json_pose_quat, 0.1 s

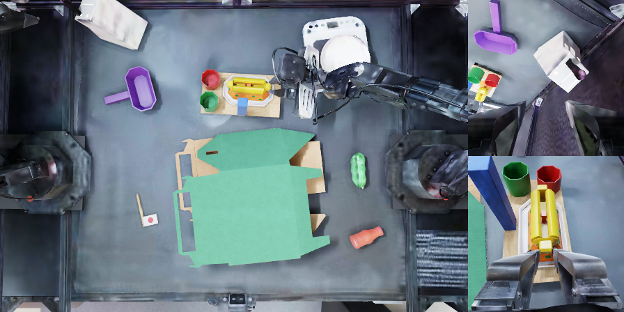R 200 -84 67, 10 70 -70, 99 -13 0, 14. L 305 393 238, 16 -54 -83, 88 45 -12, 41. Camera 2 4 852, 4 1 -100, 0 -100 -1
{"right": {"position": [0.200, -0.084, 0.067], "rotation": [0.252, -0.695, -0.608, -0.290], "gripper": 0.014}, "left": {"position": [0.305, 0.393, 0.238], "rotation": [0.216, 0.484, 0.824, -0.199], "gripper": 0.041}}

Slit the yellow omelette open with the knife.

{"right": {"rotation": [0.252, -0.694, -0.609, -0.290], "gripper": 0.005}, "left": {"position": [0.312, 0.402, 0.238], "rotation": [0.202, 0.403, 0.865, -0.223], "gripper": 0.040}}
